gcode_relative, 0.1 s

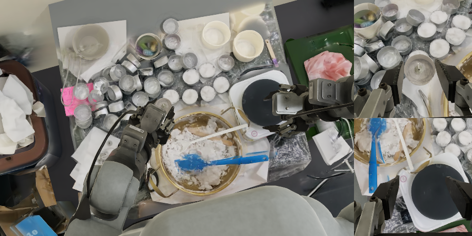R 253 -195 148, 14 46 -88, 97 -24 3, 60. L 331 14 71, 54 -42 -72, -61 -79 0, 38. Camera 113 32 1289, 15 -3 -99, -22 -98 0

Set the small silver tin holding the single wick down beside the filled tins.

T1 G91 G1 X0.0 Y0.0 Z0.0 A0.0 B0.0 C0.0 S60.5
T2 G91 G1 X2.0 Y-6.5 Z0.5 A-0.7 B0.1 C-0.1 S31.9
